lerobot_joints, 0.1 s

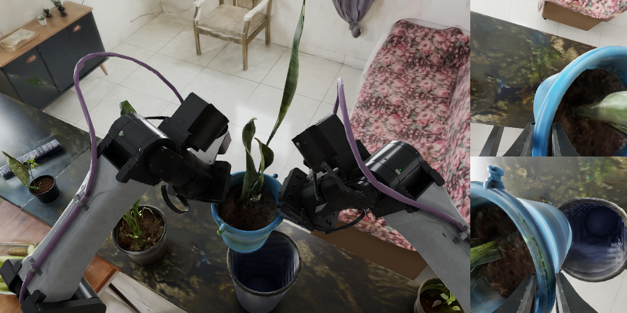R joints 41 88 113 -84 -7 66, 235 -72 357, 30 44 -85, -29 -80 -52, 14. L joints -44 106 138 -94 -1 -30, 275 48 364, 35 -32 -88, -29 -93 23, 12. Camera -111 -2 894, 66 3 -75, 2 -100 -2
{"right_j1.pos": 41.5, "right_j2.pos": 88.1, "right_j3.pos": 113.3, "right_j4.pos": -83.8, "right_j5.pos": -7.4, "right_j6.pos": 65.7, "right_grip.pos": 15, "left_j1.pos": -43.9, "left_j2.pos": 105.7, "left_j3.pos": 138.2, "left_j4.pos": -94.3, "left_j5.pos": -0.6, "left_j6.pos": -29.7, "left_grip.pos": 13}

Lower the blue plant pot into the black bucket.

{"right_j1.pos": 42.1, "right_j2.pos": 80.9, "right_j3.pos": 111.6, "right_j4.pos": -79.4, "right_j5.pos": -4.1, "right_j6.pos": 65.3, "right_grip.pos": 0, "left_j1.pos": -46.9, "left_j2.pos": 102.1, "left_j3.pos": 137.6, "left_j4.pos": -89.2, "left_j5.pos": -2.2, "left_j6.pos": -32.8, "left_grip.pos": 0}
